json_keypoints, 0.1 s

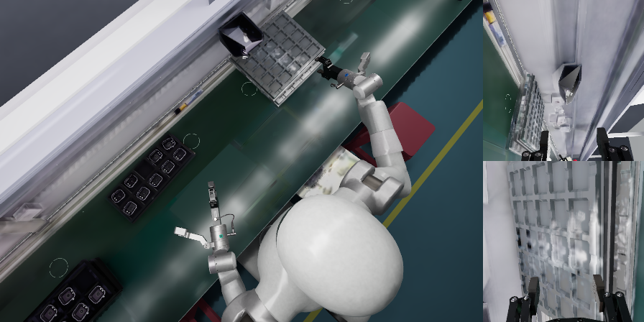R 386 -637 173, 82 -21 -54, -55 1 -84, 53. L 336 53 235, 80 -60 0, 0 0 100, 47. Camera 169 75 1142, 17 -18 -97, -72 -69 0
{"right": {"points": [287.8, -611.3, 237.5, 405.9, -636.7, 203.6, 365.6, -636.3, 142.3]}, "left": {"points": [240.2, 124.6, 234.8, 336.2, 52.8, 268.9, 336.4, 52.7, 201.4]}}

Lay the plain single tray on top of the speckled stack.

{"right": {"points": [286.5, -609.9, 243.7, 404.6, -635.4, 210.1, 364.8, -635.0, 149.0]}, "left": {"points": [240.2, 124.6, 234.8, 336.2, 52.8, 269.1, 336.4, 52.7, 201.3]}}
